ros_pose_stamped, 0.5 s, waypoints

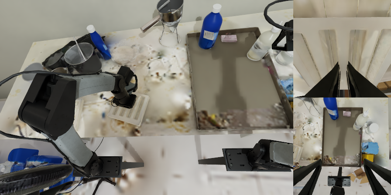R 275 -362 360, 44 1 -90, -4 -100 -3, 98. L 282 187 26, -2 0 -100, -34 -94 0, 17. Camera -2 4 695, 43 12 -90, -4 -99 -15
right_pose: {position: {x: 0.2750, y: -0.3615, z: 0.3597}, orientation: {x: -0.973, y: 0.021, z: -0.228, w: 0.011}}
right_gripper: {position: 0.0982}
left_pose: {position: {x: 0.2817, y: 0.1874, z: 0.0262}, orientation: {x: -0.985, y: 0.174, z: 0.010, w: 0.001}}
left_gripper: {position: 0.0168}

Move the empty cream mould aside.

left_pose: {position: {x: 0.3529, y: 0.1836, z: 0.0656}, orientation: {x: -0.993, y: 0.117, z: 0.003, w: 0.000}}
left_gripper: {position: 0.0000}
